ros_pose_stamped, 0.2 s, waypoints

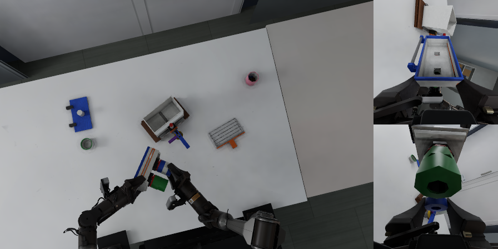R 276 -3 178, 86 47 -19, 36 -30 88, 45. L 253 107 230, 38 -80 -46, 38 -31 87, 76. Camera 237 -64 1499, 15 -3 -99, -22 -98 0
right_pose: {position: {x: 0.2758, y: -0.0032, z: 0.1782}, orientation: {x: 0.534, y: 0.558, z: 0.606, w: 0.191}}
right_gripper: {position: 0.0454}
left_pose: {position: {x: 0.2525, y: 0.1068, z: 0.2302}, orientation: {x: 0.808, y: 0.275, z: 0.060, w: 0.517}}
left_gripper: {position: 0.0760}

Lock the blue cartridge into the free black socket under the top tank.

right_pose: {position: {x: 0.2756, y: -0.0018, z: 0.1786}, orientation: {x: 0.537, y: 0.556, z: 0.606, w: 0.187}}
right_gripper: {position: 0.0000}
left_pose: {position: {x: 0.2514, y: 0.1055, z: 0.2301}, orientation: {x: 0.809, y: 0.272, z: 0.056, w: 0.519}}
left_gripper: {position: 0.0347}
